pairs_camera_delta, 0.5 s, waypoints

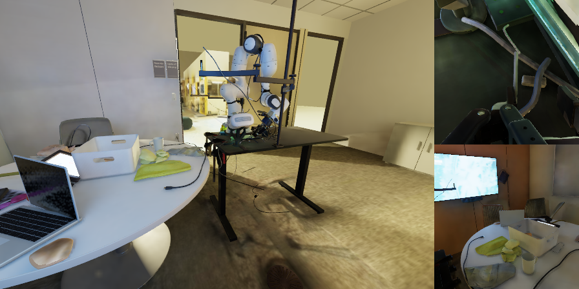R 294 -74 1235, -65 74 19, -2 -27 96, 44. Camera 445, 0 -96 -30

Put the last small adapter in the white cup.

position x=-38 y=+37 z=+15 rotation rx=+1.0 ry=-0.8 rz=+3.1 grip=-1
